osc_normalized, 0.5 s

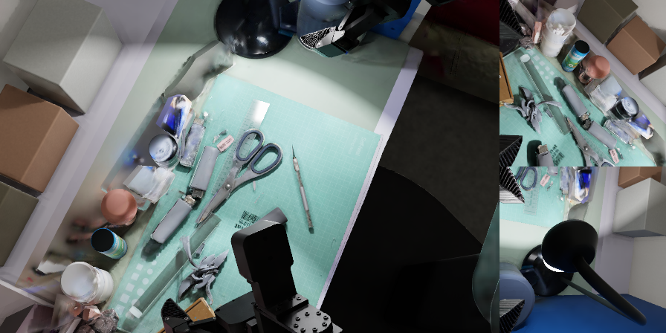R 272 -243 200, 57 4 -82, 12 -99 4, 105. L 252 159 155, 58 -8 -81, -61 -70 -37, 105. Camera 197 142 878, 9 -21 -97, -91 -40 0

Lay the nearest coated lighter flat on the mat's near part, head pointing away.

[0.000, 0.000, 0.000, 0.000, 0.000, 0.000, -1.00, -0.052, -0.178, -0.140, 0.301, 0.210, -0.453, -1.00]
